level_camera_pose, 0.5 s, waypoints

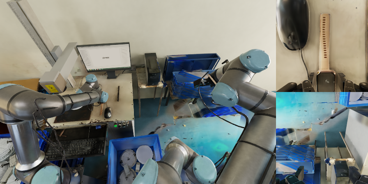R 356 497 460, -2 88 48, -100 0 -5, 87. L -364 909 650, 0 100 0, -100 0 -7, 50. Camera 928, -2 76 65, 100 2 0
R589624365498588548400500495087 L409727413500600500400500493050

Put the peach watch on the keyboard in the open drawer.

L409729412501600500400501493009
